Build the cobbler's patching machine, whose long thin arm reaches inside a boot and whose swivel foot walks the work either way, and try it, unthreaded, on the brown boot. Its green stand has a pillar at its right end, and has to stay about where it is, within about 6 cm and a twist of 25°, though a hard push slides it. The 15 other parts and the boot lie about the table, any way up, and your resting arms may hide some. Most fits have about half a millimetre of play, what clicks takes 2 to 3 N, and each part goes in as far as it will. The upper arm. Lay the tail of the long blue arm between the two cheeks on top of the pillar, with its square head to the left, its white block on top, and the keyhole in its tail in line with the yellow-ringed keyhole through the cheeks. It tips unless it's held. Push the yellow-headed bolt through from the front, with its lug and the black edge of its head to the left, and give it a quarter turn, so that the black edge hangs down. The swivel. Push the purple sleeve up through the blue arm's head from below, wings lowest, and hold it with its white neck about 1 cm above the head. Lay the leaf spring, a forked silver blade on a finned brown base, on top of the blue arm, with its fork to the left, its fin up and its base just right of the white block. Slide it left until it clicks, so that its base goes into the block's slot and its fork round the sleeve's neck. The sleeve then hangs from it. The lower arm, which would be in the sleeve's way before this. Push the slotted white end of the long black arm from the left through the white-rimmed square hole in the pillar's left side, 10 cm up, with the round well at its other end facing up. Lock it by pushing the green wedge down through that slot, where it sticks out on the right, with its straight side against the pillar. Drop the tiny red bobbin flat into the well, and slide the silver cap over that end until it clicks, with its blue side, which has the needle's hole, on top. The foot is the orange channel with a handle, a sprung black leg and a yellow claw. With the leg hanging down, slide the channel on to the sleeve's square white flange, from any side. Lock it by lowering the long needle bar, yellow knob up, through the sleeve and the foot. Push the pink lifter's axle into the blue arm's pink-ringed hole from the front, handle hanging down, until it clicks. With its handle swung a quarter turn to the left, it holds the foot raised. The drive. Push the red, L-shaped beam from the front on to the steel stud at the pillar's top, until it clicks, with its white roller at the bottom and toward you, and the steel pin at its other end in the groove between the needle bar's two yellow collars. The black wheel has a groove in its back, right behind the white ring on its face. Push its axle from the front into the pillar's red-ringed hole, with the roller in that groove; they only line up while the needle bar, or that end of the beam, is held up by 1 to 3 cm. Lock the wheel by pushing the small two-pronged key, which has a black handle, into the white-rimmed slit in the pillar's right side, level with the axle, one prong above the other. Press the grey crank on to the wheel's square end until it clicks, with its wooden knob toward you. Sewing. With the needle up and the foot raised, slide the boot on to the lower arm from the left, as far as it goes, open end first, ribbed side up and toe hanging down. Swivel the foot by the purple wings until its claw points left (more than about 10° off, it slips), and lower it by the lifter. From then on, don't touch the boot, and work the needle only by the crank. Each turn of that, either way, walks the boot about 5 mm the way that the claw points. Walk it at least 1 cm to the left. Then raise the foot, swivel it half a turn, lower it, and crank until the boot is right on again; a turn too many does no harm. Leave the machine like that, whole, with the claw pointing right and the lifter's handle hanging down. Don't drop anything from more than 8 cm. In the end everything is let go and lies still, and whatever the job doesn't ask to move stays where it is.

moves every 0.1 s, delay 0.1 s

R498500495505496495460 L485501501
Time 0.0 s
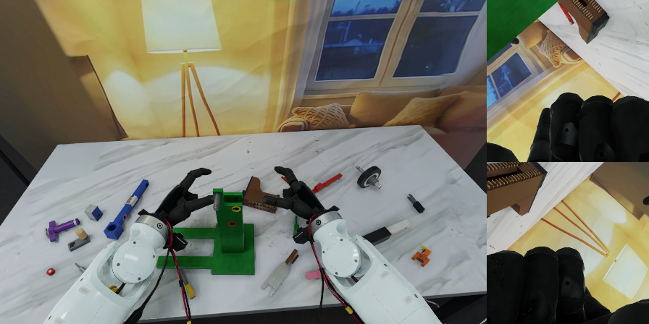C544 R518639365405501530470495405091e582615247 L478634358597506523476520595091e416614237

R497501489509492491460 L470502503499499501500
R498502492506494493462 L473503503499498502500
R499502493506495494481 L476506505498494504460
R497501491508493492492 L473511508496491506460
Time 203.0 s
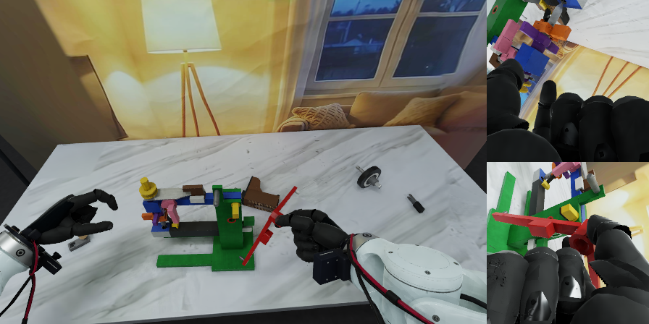C544 R515609324422481559491409459023e620579246 L426621335596526508493494600030e374559239

R480499499490510515490
R480500498490510514490
R481500499490510514490
R480500499489510515490
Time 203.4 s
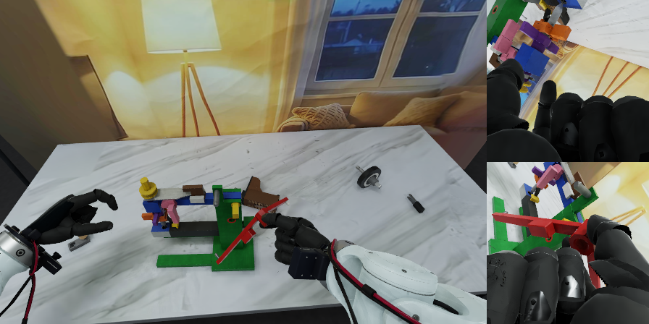C544 R509608324436477573504404473023e613592246 L426621335596526508493494600030e374559239

R481501500489511515490
R480500499490510514490
R480501499490510514490
R480500499489510515490
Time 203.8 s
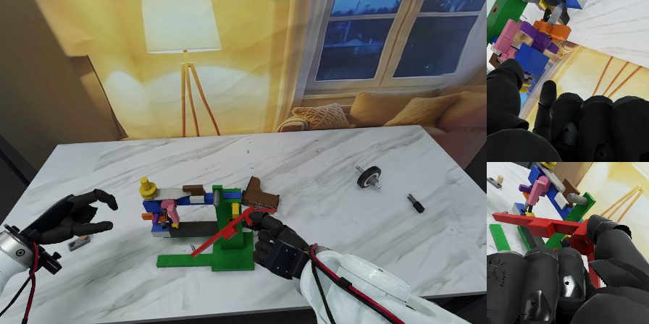C544 R501608324456478587522403487023e600605246 L426621335596526508493494600030e374559239

R480501499489510515490
R481500500490510514490
R481500500490510514490
R481500500490511515490
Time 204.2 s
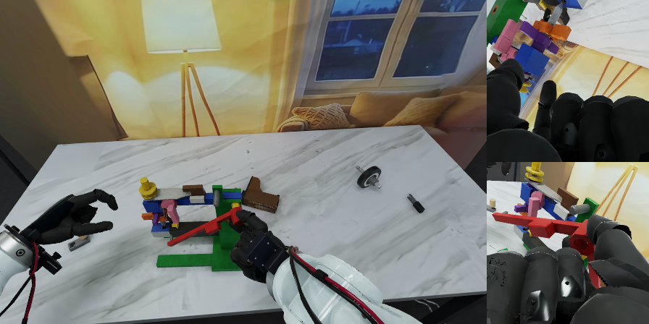C544 R495608324471485594537407496023e589612245 L426621335596526508493494600030e374559239

R487500499493506509490
R488501498494505507490
R489500500494506508490
R487500499494506509490
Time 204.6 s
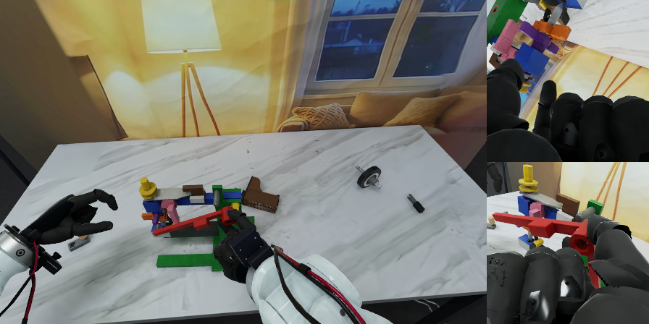C544 R490608325483492598549413501023e579617243 L426621335596526508493494600030e374559239

R492500499496503505490
R493500498496503504490
R493500499496504506490e483505493
R491500500496504507490e480505492
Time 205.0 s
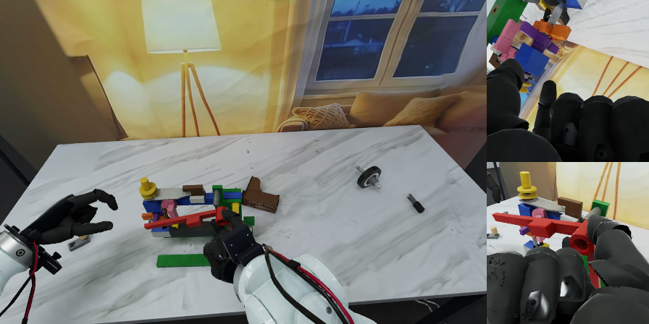C544 R487608325490497599556417503023e573619242 L426621335596526508493494600030e374559239

R492501500495505506490
R494500500496504505490
R495499499498502503490
R498500499
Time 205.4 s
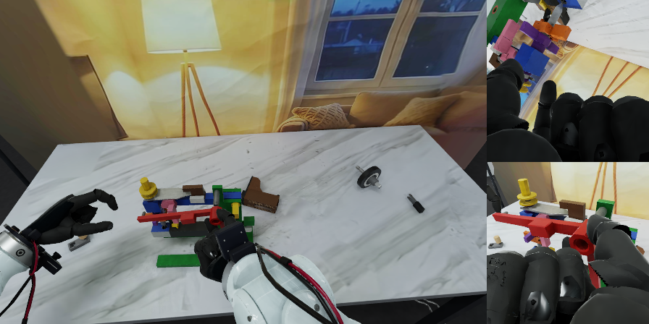C544 R485608325496503600563422505023e567620240 L426621335596526508493494600030e374559239

hold
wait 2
R499500503501499501490
R499500507
R501502509500500502490
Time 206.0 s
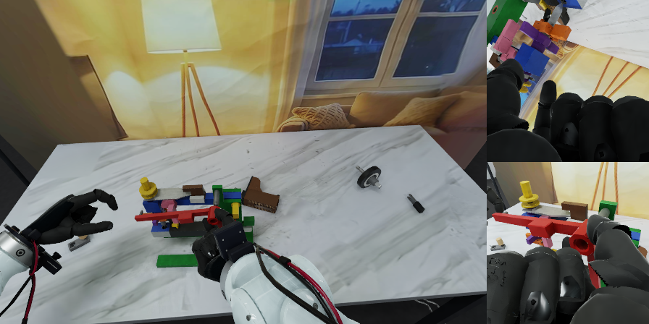C544 R484608325495502600563423505023e566620240 L426621335596526508493494600030e374559239

R501500507
R501499506
R500499506
R501499507
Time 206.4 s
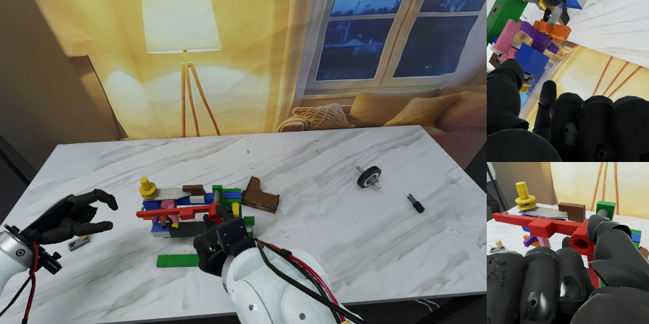C544 R484608328495503600565424505023e566620240 L426621335596526508493494600030e374559239

R501499507
R500499505
R500500502
hold
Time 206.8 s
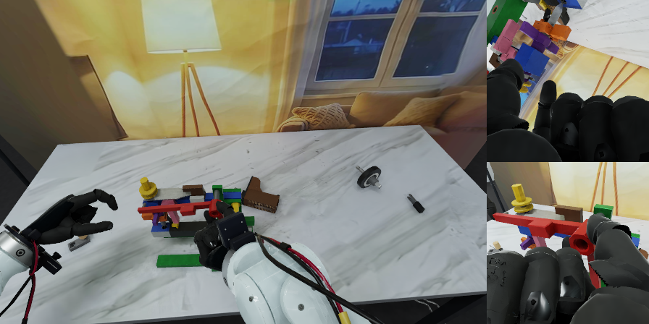C544 R484608329495502600565424505023e565620242 L426621335596526508493494600030e374559239

hold
R500500505
R500500510
R500499512
R500499511
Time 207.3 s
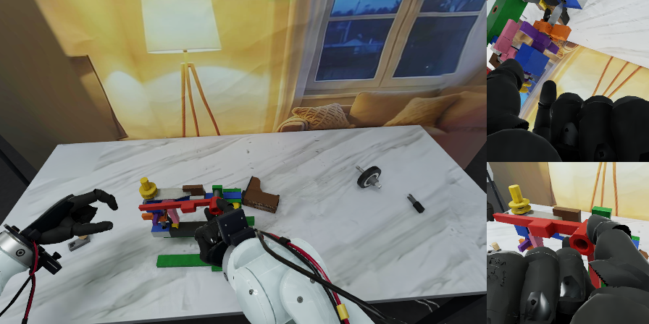C544 R484608332495502600565424505023e565620243 L426621335596526508493494600030e374559239

R500500508
R500500507
R500499507
R500499508
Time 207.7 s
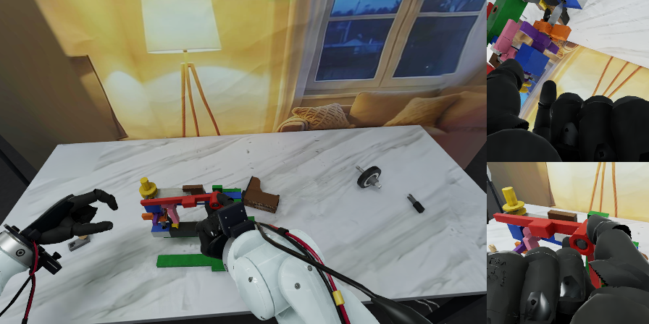C544 R484608335495502600565424505023e564620245 L426621335596526508493494600030e374559239

R500499508
R500500505
R500499502
hold
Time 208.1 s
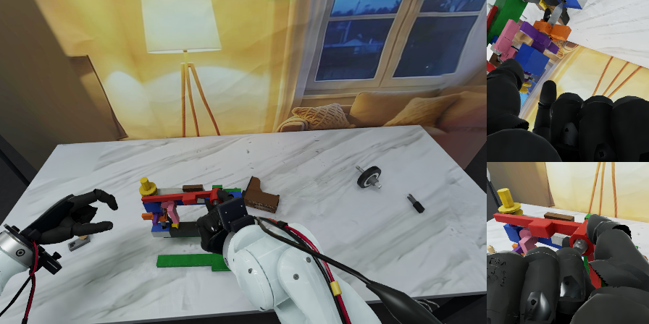C544 R484608337495503600565424505023e563620246 L426621335596526508493494600030e374559239

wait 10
R500499501500500500514
R500500500500500500510
R497498499500500500519
R495496497500500500512
R496496483500500500507
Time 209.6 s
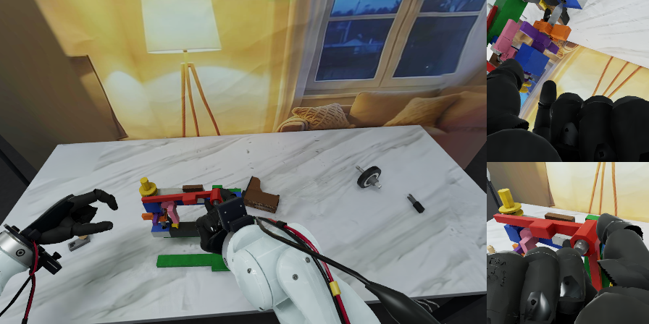C544 R483608336495503600564424505037e563620245 L426621335596526508493494600030e374559239

R499497471
R514502474499503504492
R529505484498506507492
R531506492497507506500
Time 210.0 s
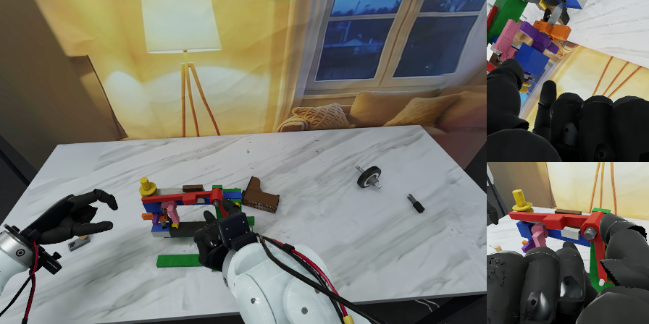C544 R486607328498503600568426503034e566620240 L426621335596526508493494600030e374559239

R533506497497508506500
R535505501497509507500
R540506503497510507500
R526504502498506504500
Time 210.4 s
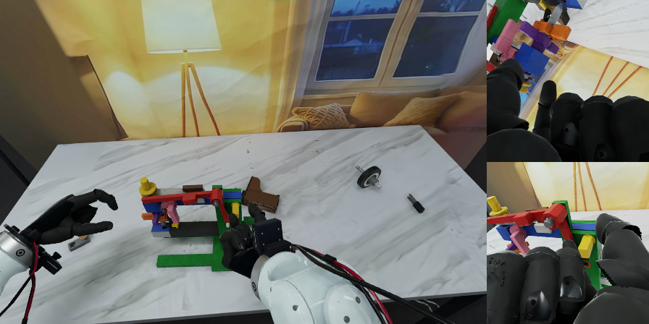C544 R499609328509508599575434499032e572619230 L426621335596526508493494600030e374559239

R526505504498506505500
R531506506498508507500
R538507507498510507500
R537509509497511508500
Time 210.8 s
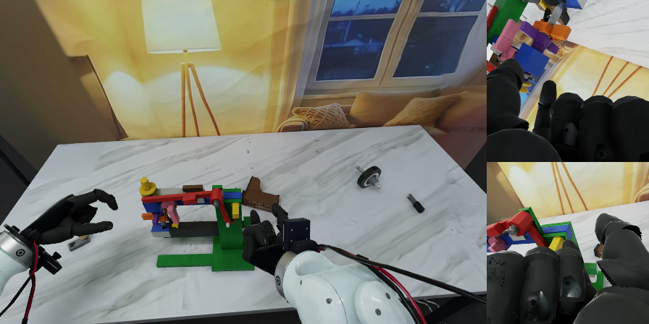C544 R510611330517512598580441493032e575617224 L426621335596526508493494600030e374559239

R537510512497511509500
R532510512497510508500
R531511514497510507500
R531511517497511509500
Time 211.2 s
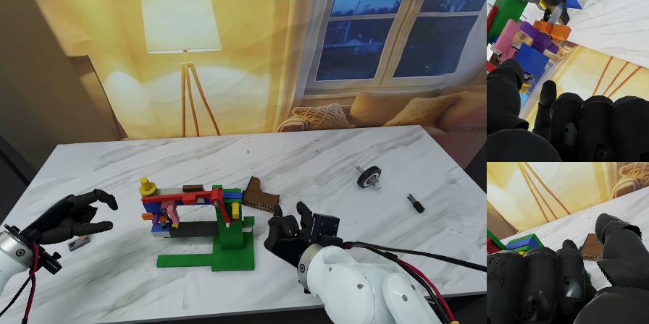C544 R523614335529519594585450484032e573617219 L426621335596526508493494600030e374559239

R528510516497510508500
R527511518497510508500
R527511521498511509500
R525510520498510507500
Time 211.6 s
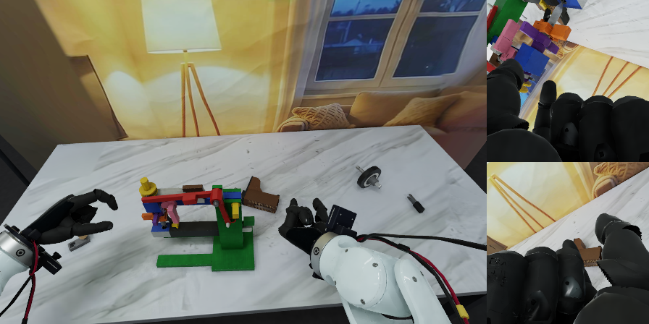C544 R534619344540529587588462472032e568618220 L426621335596526508493494600030e374559239

R525511520497509508500
R526511522497510509500
R525510520498510508500
R524510520498510508500e482504516
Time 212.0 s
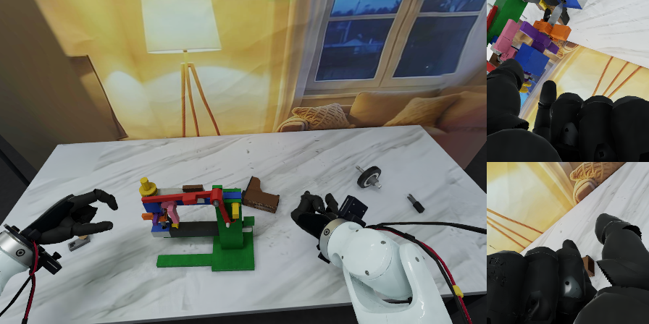C544 R543623352547537580588470463032e562620225 L426621335596526508493494600030e374559239

R526511522497510509500
R523510520498509509500
R524509521498510508500
R526511522497511509500
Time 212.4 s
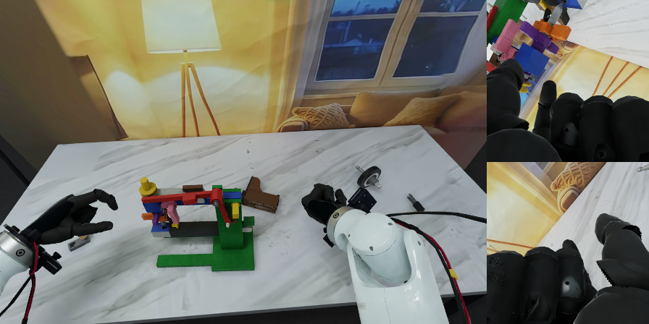C544 R551628359551545573586478454032e557621231 L426621335596526508493494600030e374559239

R523509521498509508500
R524509521498509508500
R526511522497511510500
R524509520498510509500
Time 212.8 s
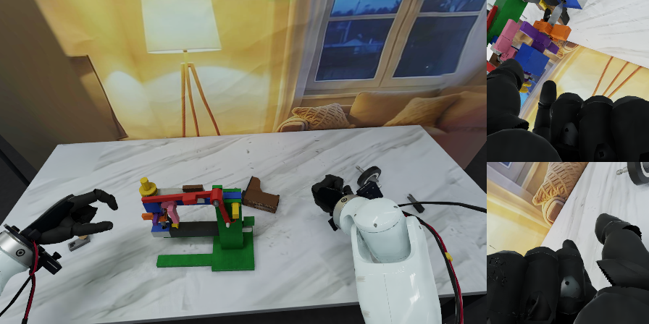C544 R560632367554555564581485443032e553621240 L426621335596526508493494600030e374559239

R523509521498509508500
R525511522497510509500
R523509521498509509500
R523509521498509509500
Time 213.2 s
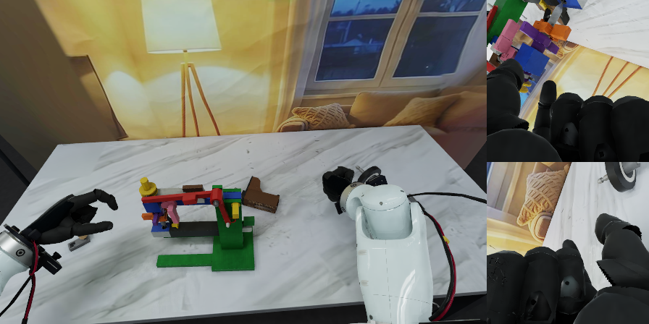C544 R570637377555565553573493432032e551619252 L426621335596526508493494600030e374559239

R526511522497511509500
R523509520498510508500
R522508521498509509500
R524510523497510510500
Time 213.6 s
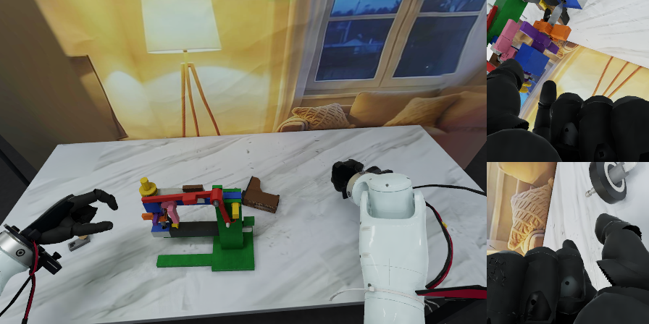C544 R578641384554572544565498424032e550616261 L426621335596526508493494600030e374559239

R524508521498509508500
R522507519498508507500
R520507516498508507500
R518505515498507506500
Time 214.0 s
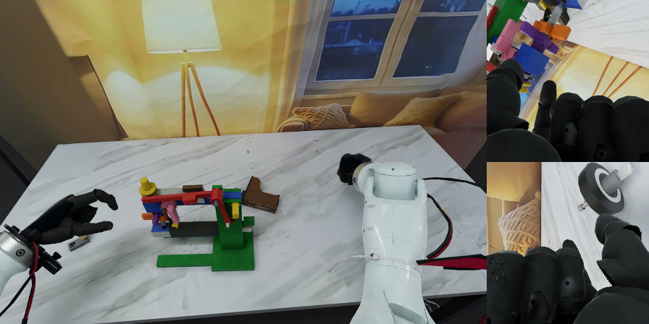C544 R587646393549580533554502416032e552611273 L426621335596526508493494600030e374559239

R514504512499505505500
R511502509499504504500
R510502507499503503500
R508501506500503503500
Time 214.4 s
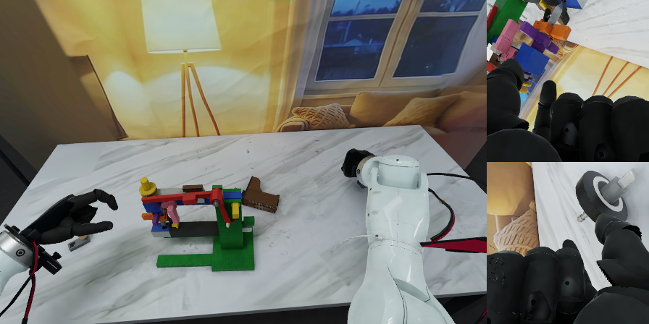C544 R590648397546584529549503413032e553607279 L426621335596526508493494600030e374559239

R508501505500503502500e501492510
R507501505500502502500
R505501506500502503500
R506502506499502502500
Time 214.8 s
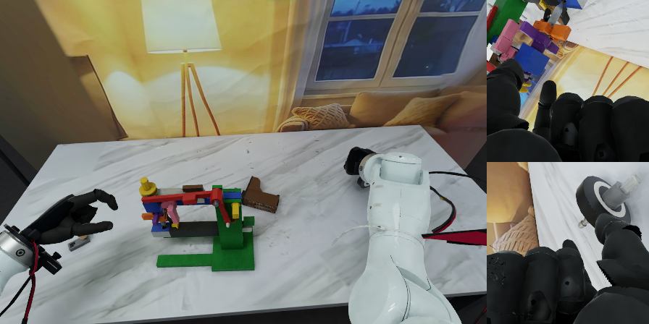C544 R592648398545585527547504412032e554604282 L426621335596526508493494600030e374559239

R506500504
R504499502
R502499500
R502499500
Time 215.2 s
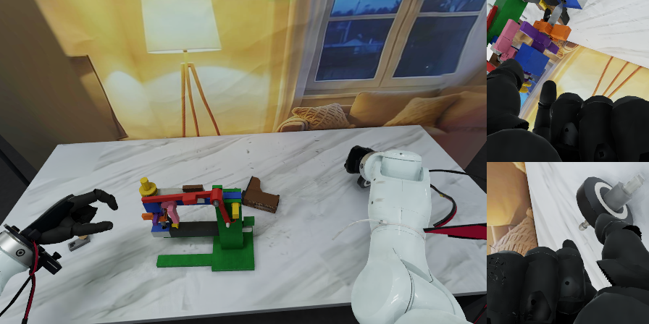C544 R593649399544586526545503411032e555603284 L426621335596526508493494600030e374559239

R502499500
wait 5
R504508502503501496500
R507516503506501492500
R506522501503501495500
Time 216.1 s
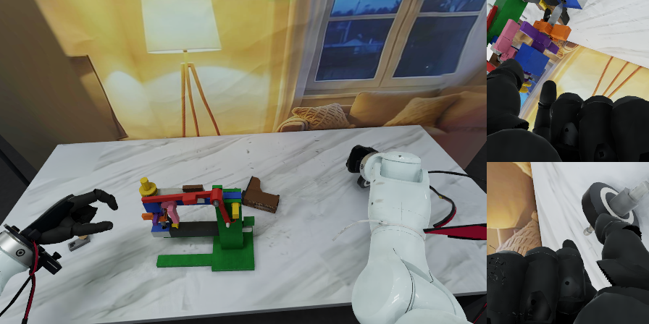C544 R595649401548583529545505411032e556603284 L426621335596526508493494600030e374559239

R505521500501500498500
R507514503
R507513503
R503510501499500500488
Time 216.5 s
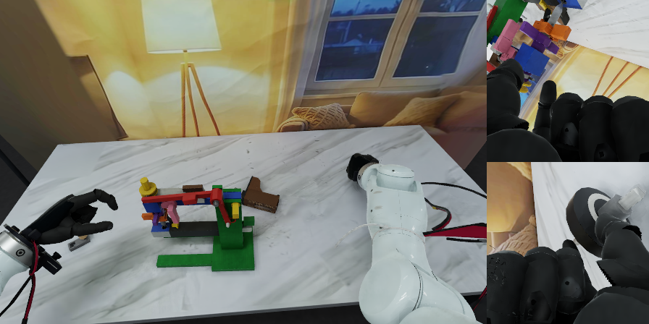C544 R598657402551580531545506411032e558602284 L426621335596526508493494600030e374559239

R499508500499500500488
R497505500500500500489
R498503500500500500495
R499502500500500500485
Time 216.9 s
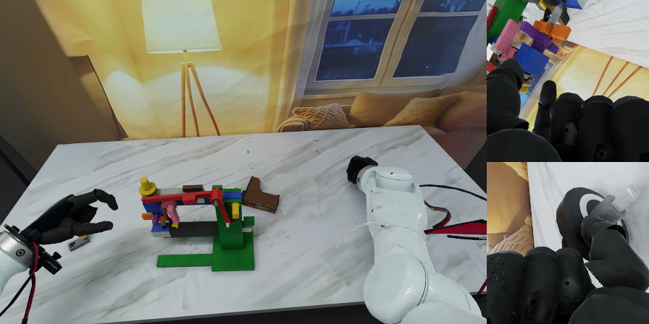C544 R598659402551580531544506411016e560601286 L426621335596526508493494600030e374559239

R499502499500500500488
R499502499499500500489
R499502499499500500489
R499502499
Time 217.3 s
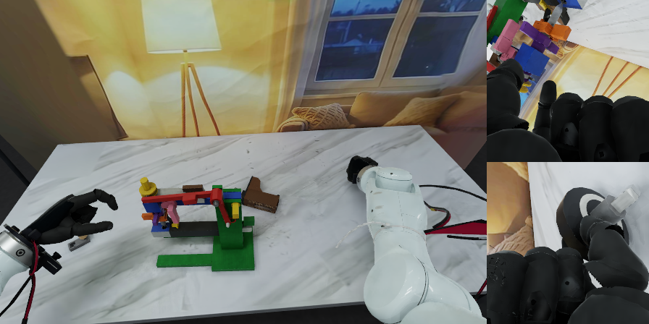C544 R598659402551580531544506410015e559601285 L426621335596526508493494600030e374559239

R499487499
R499472499
R488470495502507500490
R478480489502514499490
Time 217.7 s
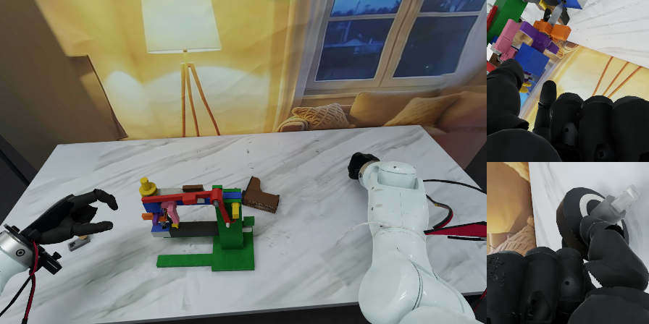C544 R598651400553580528540505409015e555603284 L426621335596526508493494600030e374559239

R477495490500509500490
R482501492500507501490
R487502490501510500490
R480504491501509500490
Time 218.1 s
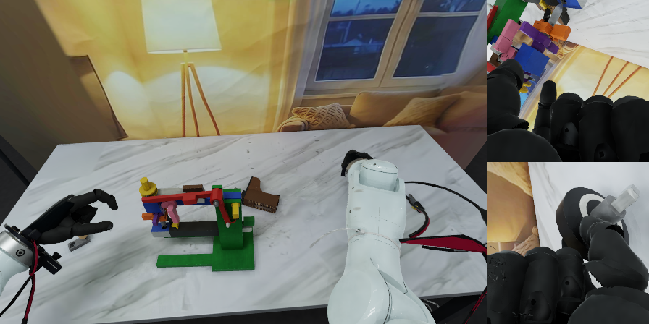C544 R591651396556580521528505404015e545604280 L426621335596526508493494600030e374559239

R484504493500507500490
R492501496500504500490
R493500497501504500490
R494499497501504500490
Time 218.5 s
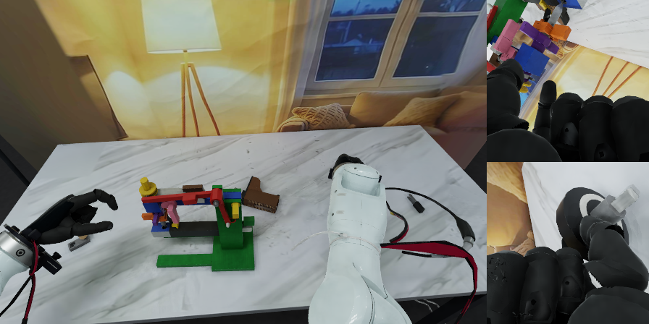C544 R586653393558580515519505402015e538604279 L426621335596526508493494600030e374559239

R492501497500503501490
R494500497500504500490
R494500497501504500490e499503496
R492500498501503500490e500504495
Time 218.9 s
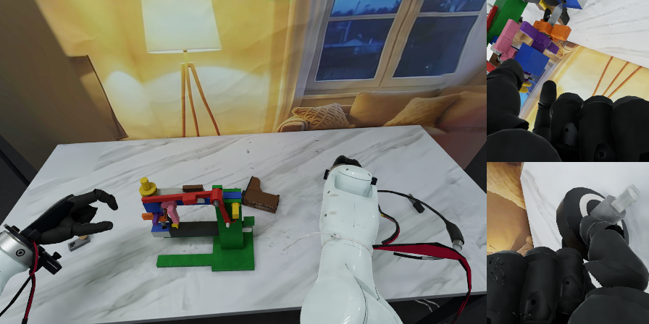C544 R583654391557581512513505401015e536604278 L426621335596526508493494600030e374559239

R496500498
R498499500
R499498501
R499498501
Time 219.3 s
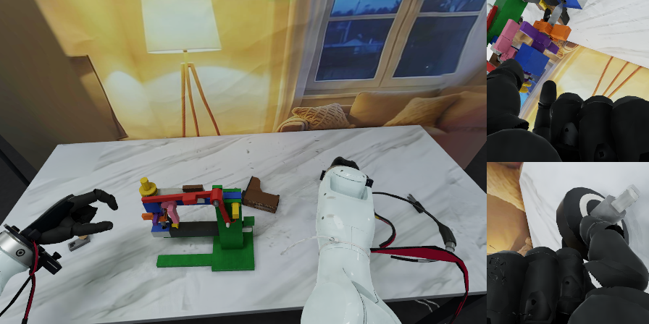C544 R582654391559580511512505401015e536605277 L426621335596526508493494600030e374559239

R499498501
R499497501
R499498501
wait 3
R500504501
R501507501501500500490
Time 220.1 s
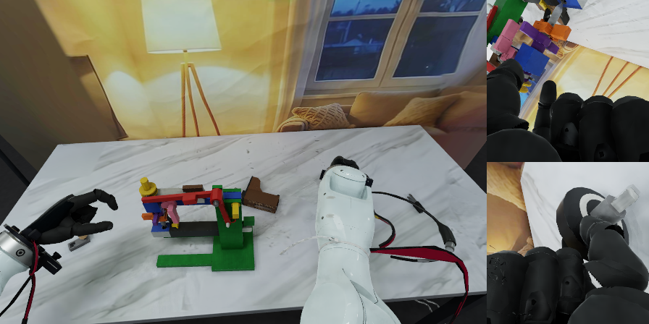C544 R581654391558580512512505401015e536605277 L426621335596526508493494600030e374559239

R503508500
R504508499501501499490
R503506499
R502507498e507504498
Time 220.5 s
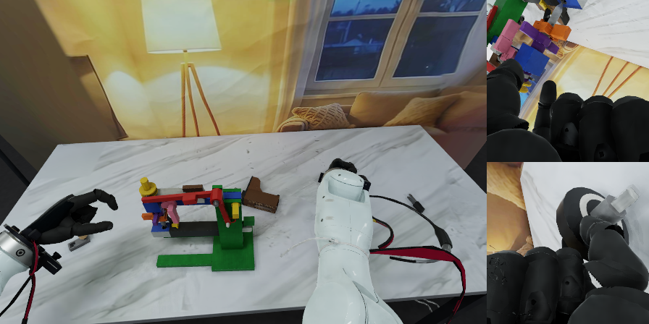C544 R581657391559580513512507401015e537605277 L426621335596526508493494600030e374559239

R503507499e508504498
R504505499
R502502500
R502500500
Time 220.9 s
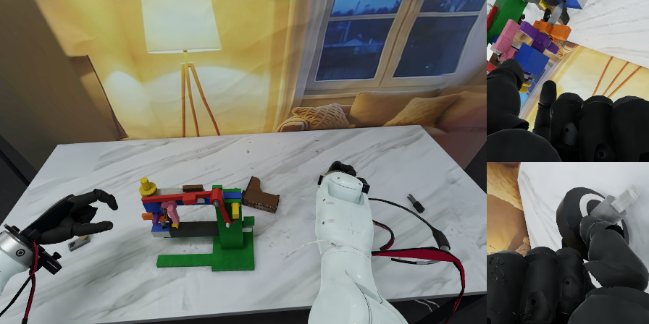C544 R582659391559580513512507401015e538606277 L426621335596526508493494600030e374559239

R502500500
R502499500
R503499500
R502499500
hold
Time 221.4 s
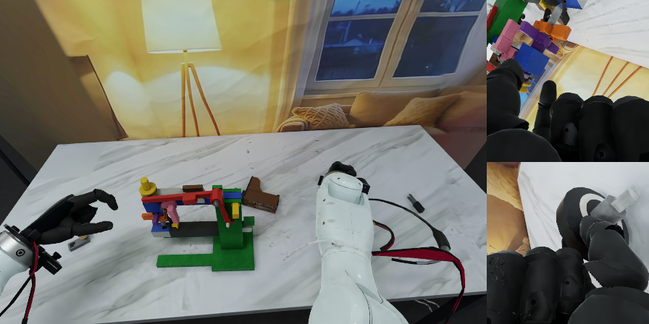C544 R582659391559580512512507401015e539606277 L426621335596526508493494600030e374559239

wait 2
R501499500500499500514
R501499500500499500509
R502497499500500500517
R502496498500500500511
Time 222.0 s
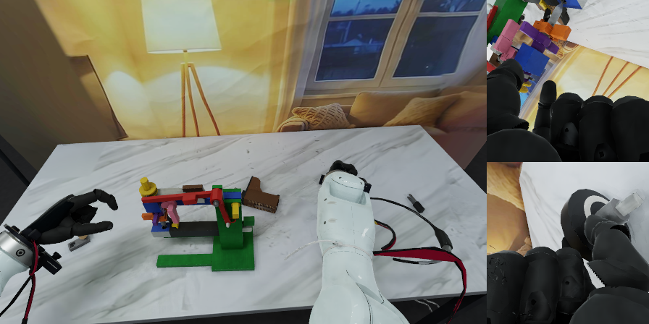C544 R583658391559580513512507401022e538606276 L426621335596526508493494600030e374559239

R493485498500499500506
R482476497
R496473493503496494510
R518475489505494488510
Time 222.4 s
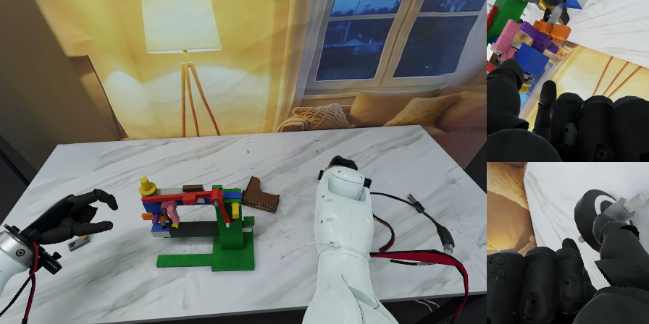C544 R580649390561578516515509402034e537608273 L426621335596526508493494600030e374559239

R533484485504494486505
R535488487504494486500e526518477
R530492489503495488500e525515481
R529493489503494487500
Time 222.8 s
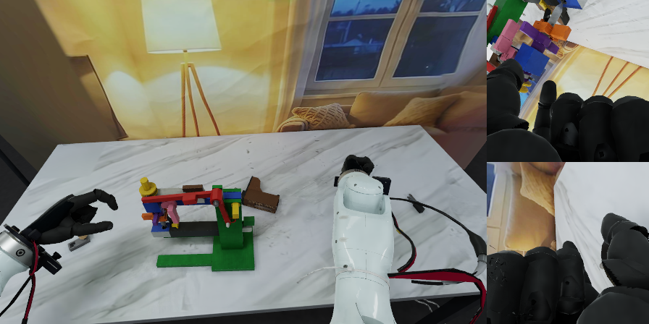C544 R593643386573564526524512404038e543613265 L426621335596526508493494600030e374559239

R530492489504493486500
R526495490502495489500
R524497490501494488500
R524495492502492485500
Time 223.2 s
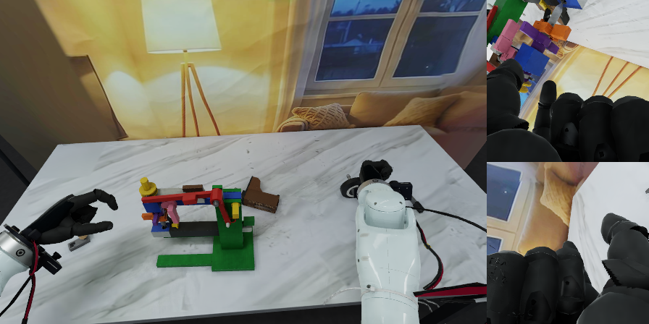C544 R603639384579549536535513407038e553617259 L426621335596526508493494600030e374559239

R525499490500491483500
R520503491499490483500
R515505493498490482500
R512507494497490482500
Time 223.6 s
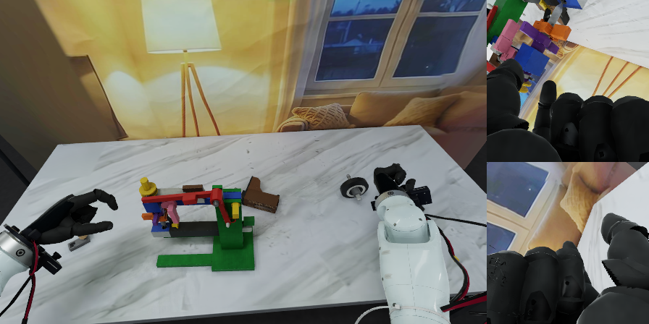C544 R611637381583530547547506412038e562618255 L426621335596526508493494600030e374559239

R507509496496490483500
R505511496495490483500
R502511497495491483500
R502511497496491484500
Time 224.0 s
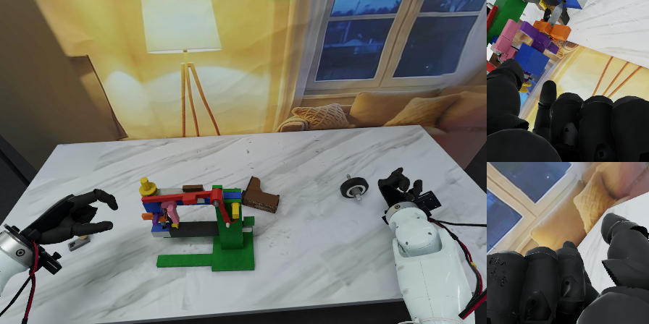C544 R615640380581508559559488420038e572617252 L426621335596526508493494600030e374559239

R501511498496490484500
R502512497495490483500
R502511498495491483500
R502511498495491483500e514495501
